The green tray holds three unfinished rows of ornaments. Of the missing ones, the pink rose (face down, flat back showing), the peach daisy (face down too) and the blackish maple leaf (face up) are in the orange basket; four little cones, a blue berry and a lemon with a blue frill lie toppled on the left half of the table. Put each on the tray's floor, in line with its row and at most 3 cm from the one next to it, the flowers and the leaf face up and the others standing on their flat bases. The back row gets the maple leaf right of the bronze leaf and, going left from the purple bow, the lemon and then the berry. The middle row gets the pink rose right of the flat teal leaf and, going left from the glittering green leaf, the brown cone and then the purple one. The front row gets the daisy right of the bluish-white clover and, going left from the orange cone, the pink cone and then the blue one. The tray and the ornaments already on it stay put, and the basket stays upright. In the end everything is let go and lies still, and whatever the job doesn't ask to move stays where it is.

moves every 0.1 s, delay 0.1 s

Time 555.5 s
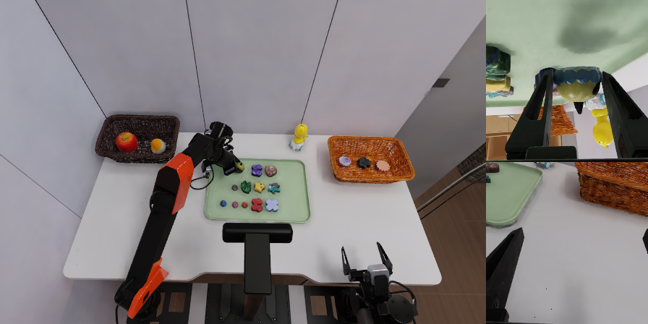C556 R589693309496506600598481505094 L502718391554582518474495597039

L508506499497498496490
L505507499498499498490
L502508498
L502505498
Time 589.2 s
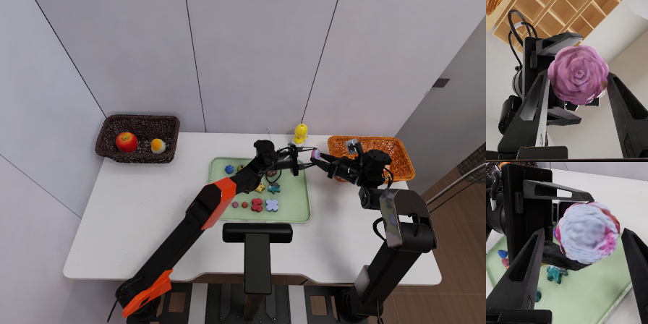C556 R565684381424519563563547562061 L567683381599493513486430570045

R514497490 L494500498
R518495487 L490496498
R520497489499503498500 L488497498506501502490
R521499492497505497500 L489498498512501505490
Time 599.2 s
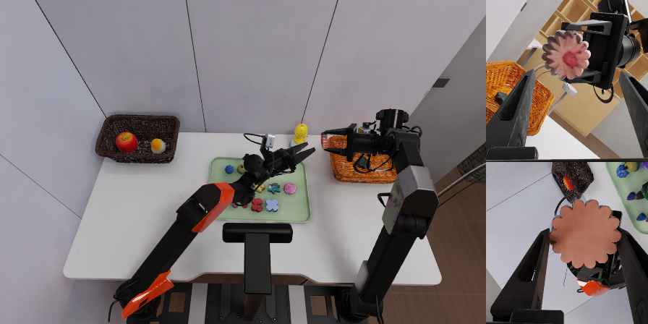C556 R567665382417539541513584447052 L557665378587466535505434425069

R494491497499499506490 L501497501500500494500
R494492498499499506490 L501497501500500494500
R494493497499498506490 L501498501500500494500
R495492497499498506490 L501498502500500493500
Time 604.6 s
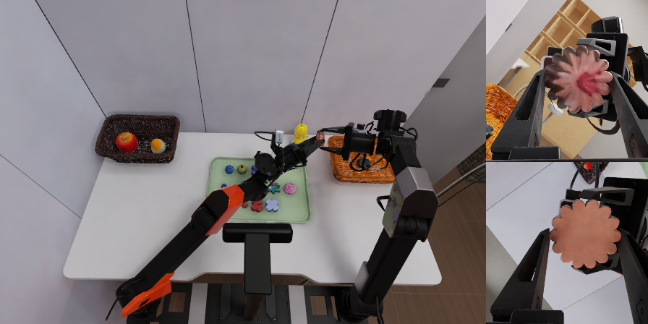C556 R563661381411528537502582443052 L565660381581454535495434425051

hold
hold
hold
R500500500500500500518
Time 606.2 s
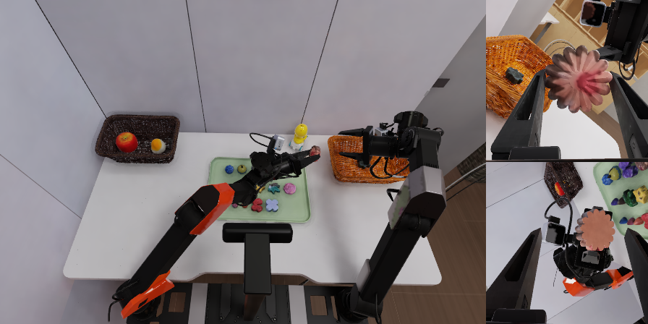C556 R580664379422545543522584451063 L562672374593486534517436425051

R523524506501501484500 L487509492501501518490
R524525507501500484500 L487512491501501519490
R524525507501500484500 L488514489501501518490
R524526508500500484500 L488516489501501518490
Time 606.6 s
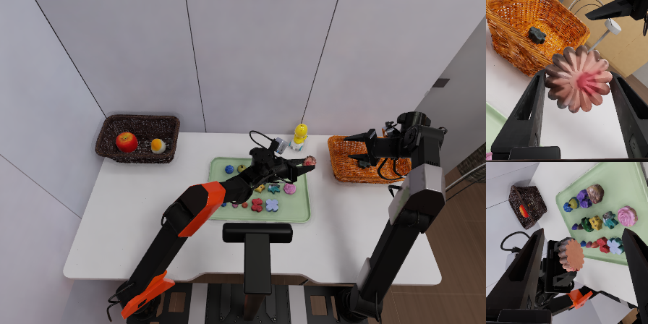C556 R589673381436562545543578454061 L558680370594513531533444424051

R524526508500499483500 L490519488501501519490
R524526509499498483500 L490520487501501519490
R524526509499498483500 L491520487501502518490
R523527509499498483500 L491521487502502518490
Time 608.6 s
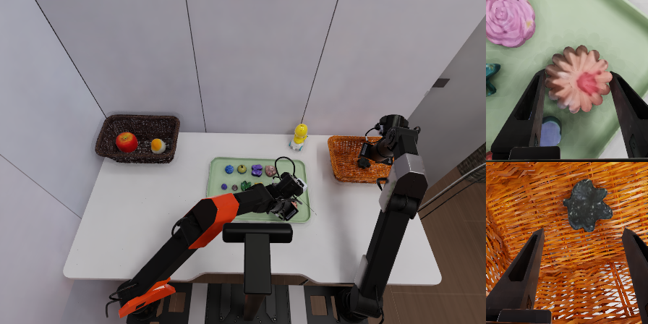C556 R622707394507593536594506466061 L547720352546583531556499417051

R504506502499499495500 L499503503
R501505500 L499502503501499500514
R499503499 L499500503501499500510
L499499503500500500507
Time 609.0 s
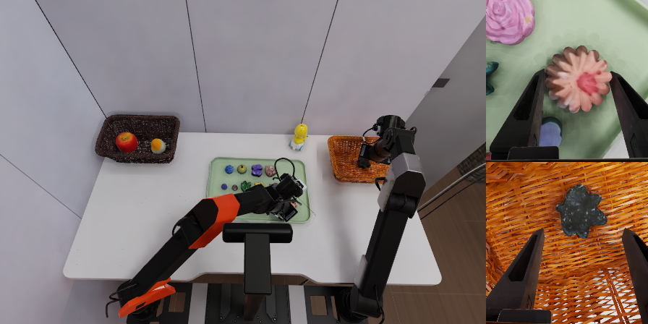C556 R623709394512593535594501467061 L546721352546583531557500418056

L499499503
L499499503
L499500503
L499500502
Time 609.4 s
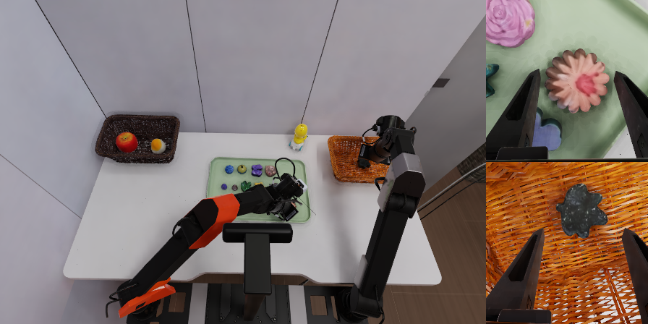C556 R623709394512593535594501467061 L547721352546583532557500418060

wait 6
R502508502
R502515505
R502516504
R502515503
R502513502
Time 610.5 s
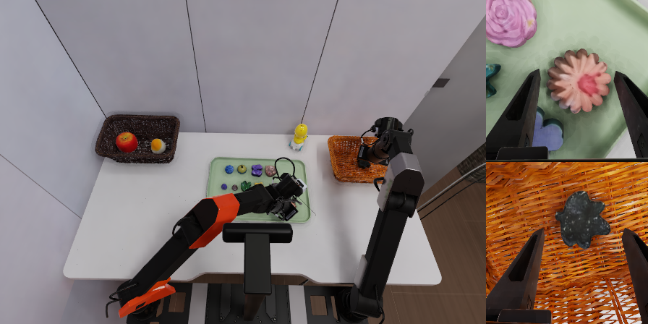C556 R624713396512593536594501467061 L547721352546583532557500418060

R502511502
R501510502
R501509502
R502509502
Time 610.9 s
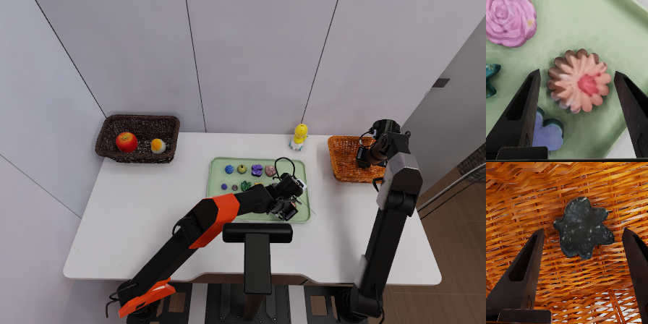C556 R624716397512593536594501467061 L547721352546583532557500418060

R502509501
R501507501
R501504500499500500460
R501502500499500500460
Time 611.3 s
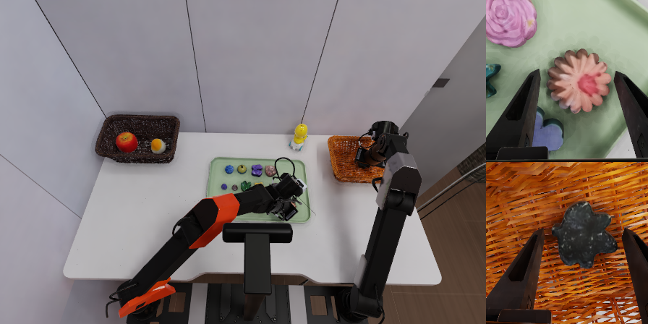C556 R624719397512593535594501467055 L547721352546583532557500418060

R501502500500500500460
R501501500500500500460
R501501499500500500460
hold
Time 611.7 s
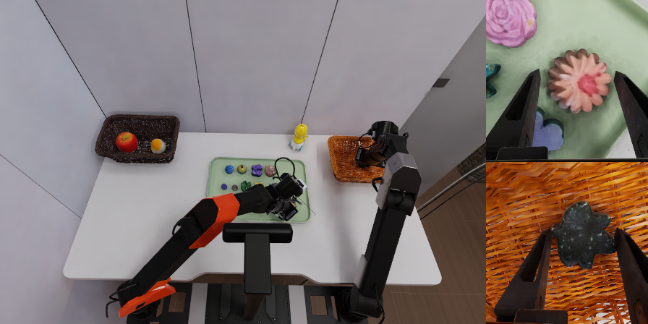C556 R624719397512593536594500467049 L547721352546583532557500418060

hold
hold
hold
R500501500500500500514
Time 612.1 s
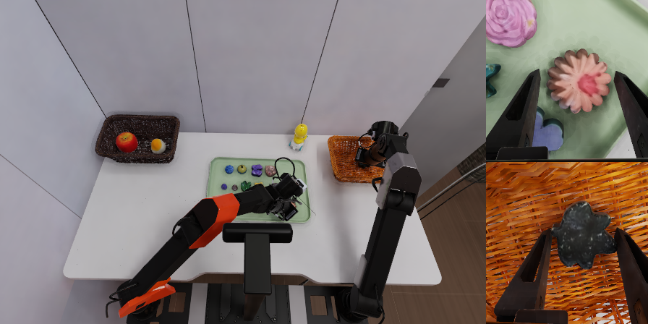C556 R624719397512593536594500467049 L547721352546583532557500418060

R500501500499500500509
R500501500499500500506
hold
hold
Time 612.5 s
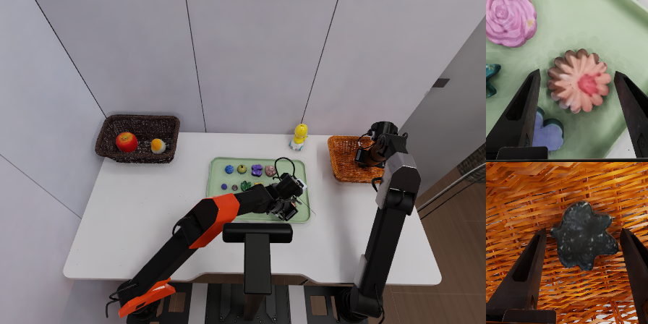C556 R624720397512593535594500467057 L547721352546583532557500418060

R500498501
R500498498
R499499495
R499500495
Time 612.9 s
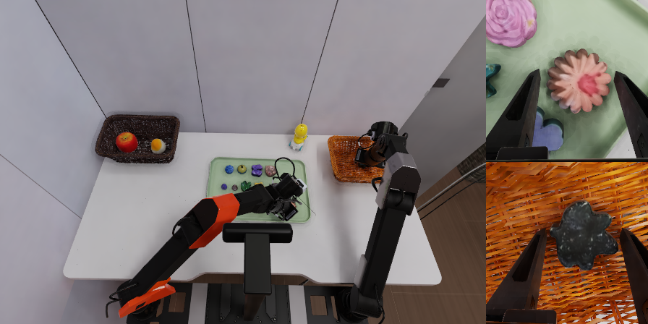C556 R624720397512593534594500467057 L547721352546583532557500418060

R500498498
R500498500501500500460
R500499500501500500460
R500500499500500500460
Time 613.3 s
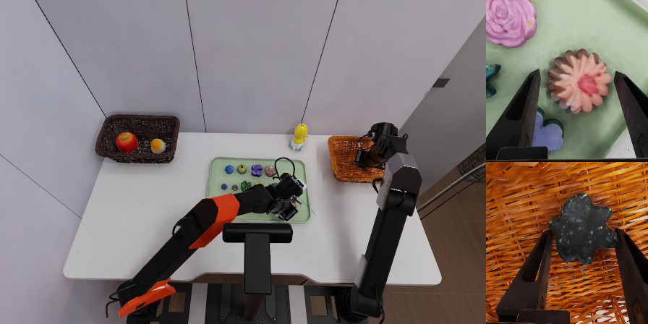C556 R624720396512593535594500467047 L547721352546583532557500418060

R500499499500500500460
R500499500500500500460
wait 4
R500492500 L499494500
R500484500 L499489499
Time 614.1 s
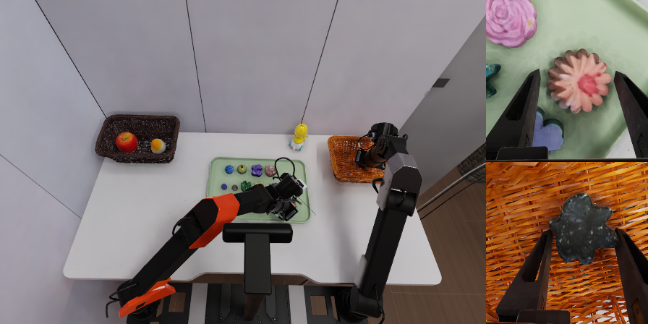C556 R624719396512593535594500467047 L546721352546583532557500418060

R491475500501498500490 L491483499501498499500
R482472499502496499490 L484478498501497498500
R473471498502495499490 L477477498501496498500
R468471498503494499490 L474478500501495498500
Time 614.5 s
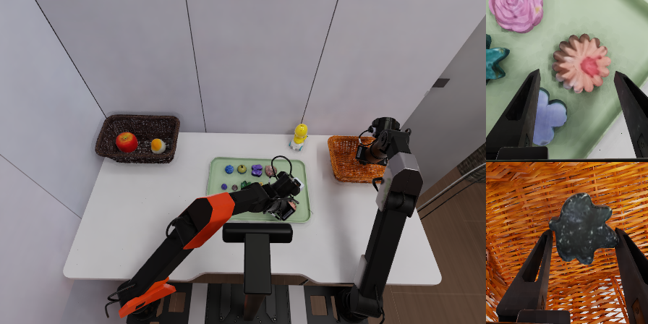C556 R620711395511593535595500470047 L542717351545583532558500418060

R473476498503495499490 L476482500501496499500
R472479497502496499490 L475484499501496499500
R469480496502496499490 L473485499501496499500
R465480497502495499490 L470485499501495499500
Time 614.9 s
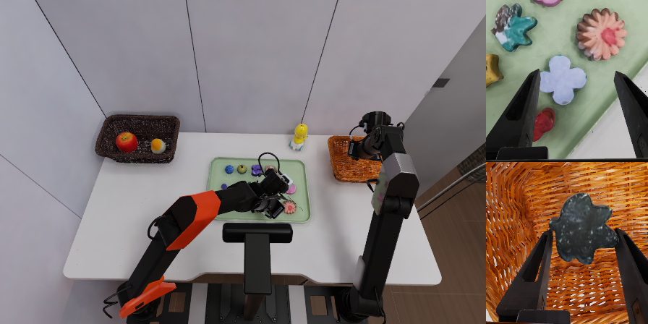C556 R609703394510592539597499476047 L532711351544583535562500421060

R464483496502495499490 L469485500502495499500
R463486496502495499490 L468485499502495498500
R462489495502494499490 L468486499502495498500
R475493496501496500490 L479489499502497499500
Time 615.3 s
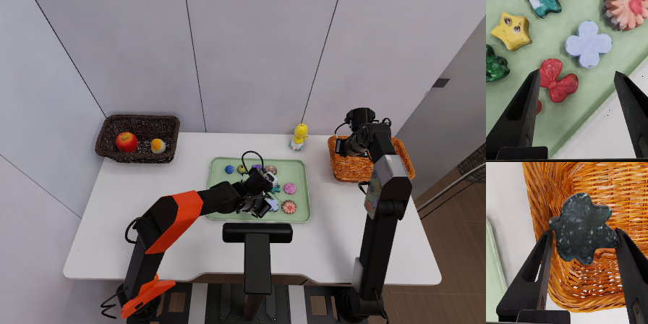C556 R595697393509590542599498483047 L520707350542582538566501425060

R475498496500497500490 L478490499501497499500
R470502496500496499490 L472490499501496498500
R460504495500494499490 L465489499502495498500
R473502497500496499490 L478489499502497498500
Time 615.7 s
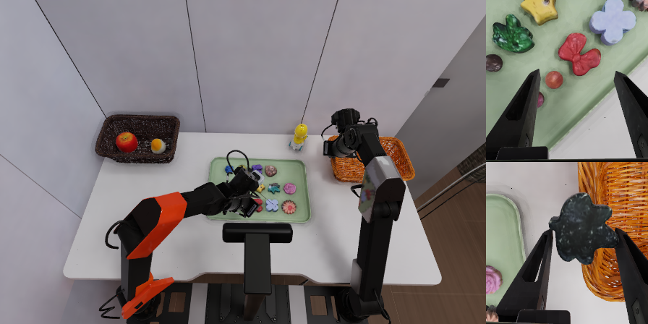C556 R584696392507590542599497489047 L510705350541581541570501429060

R477506498499497500490 L479490498502497498500
R473513497499497500490 L473492498502497498500
R464517496498495500490 L466491498502496498500
R475513496498496500490 L478490499502497498500
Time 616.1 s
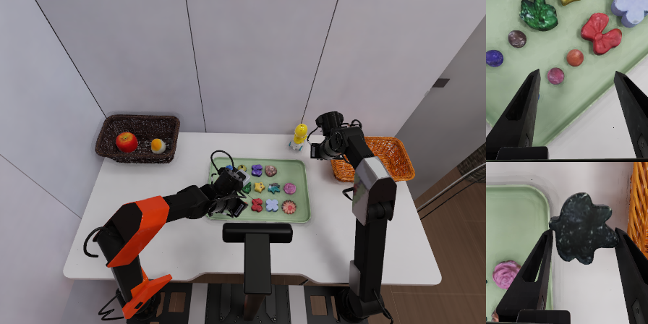C556 R573699390505590542600497494047 L500702350540580545573501432060

R479515498498497501490 L479490499502497498500
R476520498498497501490 L474492498502496498500
R468524497498495501490 L467492498502495498500
R477519497498496500490 L479492498502497498500
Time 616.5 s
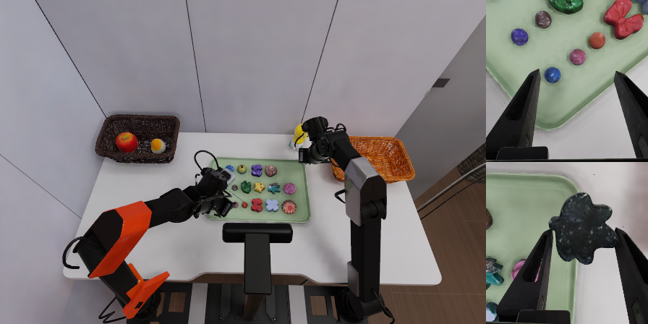C556 R564704390502591541600498499047 L490700350540578548577501436060

R480520497497497500490 L478491499503497498500
R477523497498497501490 L473492498503496498500
R473525497498496501490 L470492498503495498500
R478525495497496501490 L475490498503496497500
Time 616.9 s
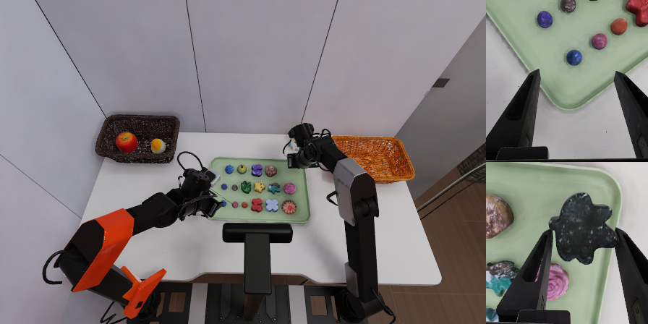C556 R555711389500592540600499504047 L480698349538576552580501440060

R484521497498497501490 L478492499503496498500
R487517498 L481494499503496498500
R489514498499498500490 L485495499502497498500
R492509498 L491496499
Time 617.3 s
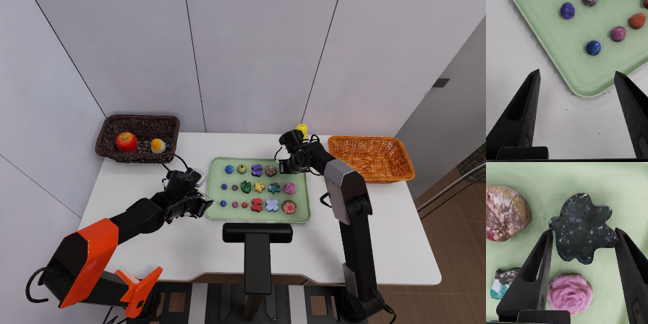C556 R549718388498592538600500507047 L472696349538574556583500444060

R497506499 L492497499501498499500
R498505500 L492498499
R498505500 L492498499501498500500
R498505499 L492497499502498499500
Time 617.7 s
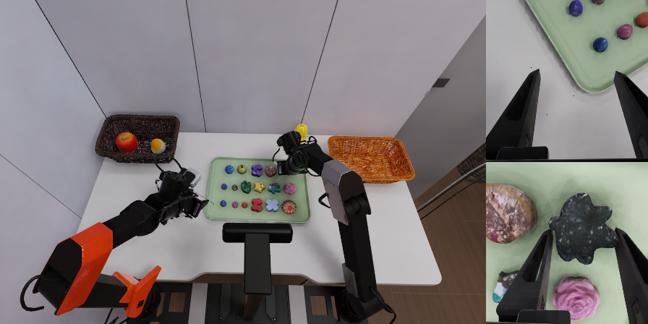C556 R548720388497593538600500508047 L469695349537573558584500446060

R499505499 L492498499
R499505499 L492498500501498499500
R499504499499500500514 L496498500
R499503499499500500510
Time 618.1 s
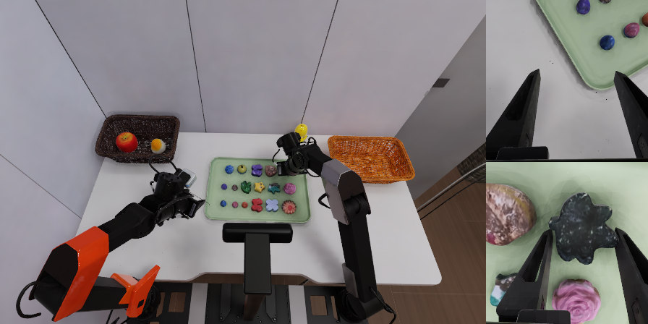C556 R548721388497593538600499508047 L466694349537572560585500448060

R498503499499500500507
R498503500
R498502500
R499501499
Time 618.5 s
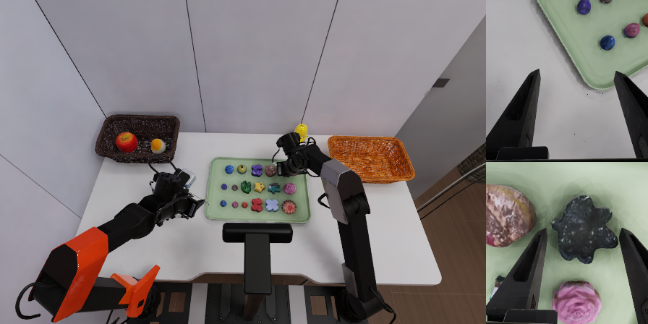C556 R548721388497593537600499508056 L466694349537571560585500448060

hold
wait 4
R500495499500500500504
R500490499
R502479495
